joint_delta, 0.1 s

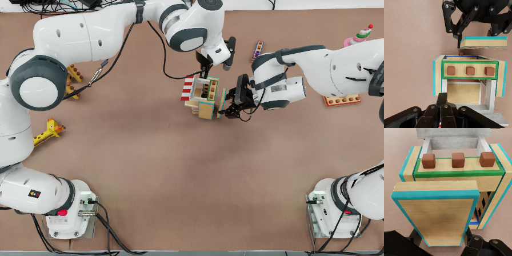R joints 27 17 17 -135 119 155 -150, 375 -95 76, 14 71 -69, 98 -19 -1, 64. L joints -17 43 -48 -81 33 109 33, 457 -19 196, -1 0 -100, -98 19 1, 1. Camera -89 23 1038, 35 1 -94, 0 -100 -1

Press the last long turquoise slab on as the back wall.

R503513498512505508492459 L495503503503504504496499
